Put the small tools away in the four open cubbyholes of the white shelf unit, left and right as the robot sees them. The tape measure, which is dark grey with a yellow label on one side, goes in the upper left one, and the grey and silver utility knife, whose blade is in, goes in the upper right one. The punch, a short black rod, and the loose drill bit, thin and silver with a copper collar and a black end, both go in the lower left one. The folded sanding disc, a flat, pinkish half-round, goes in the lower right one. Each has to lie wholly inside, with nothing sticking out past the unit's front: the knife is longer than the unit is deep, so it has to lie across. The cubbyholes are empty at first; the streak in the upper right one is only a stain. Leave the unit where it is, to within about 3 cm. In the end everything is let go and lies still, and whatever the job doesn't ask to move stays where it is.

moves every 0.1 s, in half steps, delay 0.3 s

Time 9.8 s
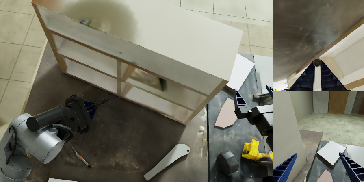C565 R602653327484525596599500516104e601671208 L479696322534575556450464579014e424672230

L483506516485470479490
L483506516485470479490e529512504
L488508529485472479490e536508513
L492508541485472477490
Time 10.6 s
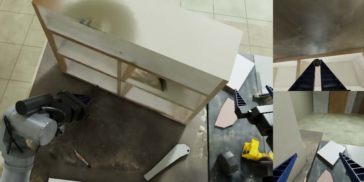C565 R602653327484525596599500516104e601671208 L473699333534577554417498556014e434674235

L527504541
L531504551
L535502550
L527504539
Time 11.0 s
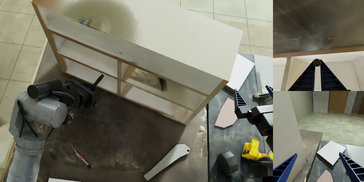C565 R602653327484525596599500516104e601671208 L478700343534576555416500554014e439670243

L518504525
L516504519
L514506519
L516506519e502482518
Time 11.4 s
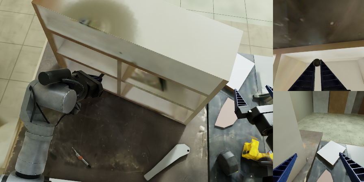C565 R602653327484525596599500516104e601671208 L483701352535576555416500554014e443666250

L514506515e499484516
L508504510
L508504509
L510502510
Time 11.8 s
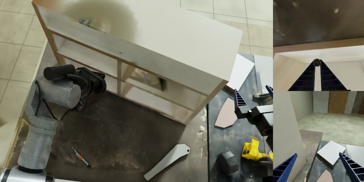C565 R602653327484525596599500516104e601671208 L485702356535576555416500554014e444663253

L512502510
L512502510
L507502505
L506500501
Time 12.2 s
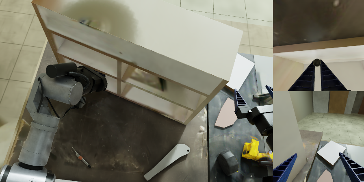C565 R602653327484525596599500516104e601671208 L486703358534576555416500554014e445662254

L506500499
L506500499
L506500499
L506500499
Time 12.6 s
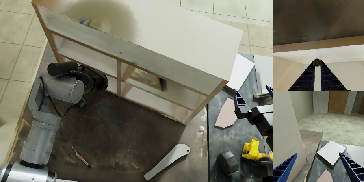C565 R602653327484525596599500516104e601671208 L486703358534577554416500554014e446661255

L504500499
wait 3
L502500500500500500517
L500500500500500500517
L500498500500500500514
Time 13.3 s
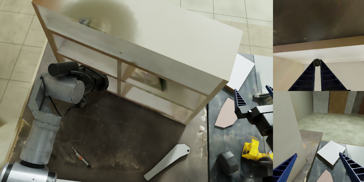C565 R602653327484525596599500516104e601671208 L487703358535577554416500554014e446661255

hold
hold
hold
hold
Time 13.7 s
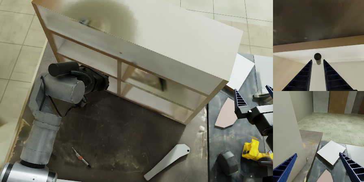C565 R602653327484525596599500516104e601671208 L487703358535576554416500554029e446662255

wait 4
L483496477
L467490452
L474496465
L476490464
L467486450
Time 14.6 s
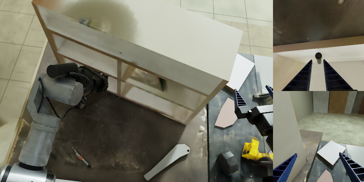C565 R602653327484525596599500516104e601671208 L484702353535577554416500554029e443664252

L456486440
L473490461
L477492458497510505500
L473490442494520511500
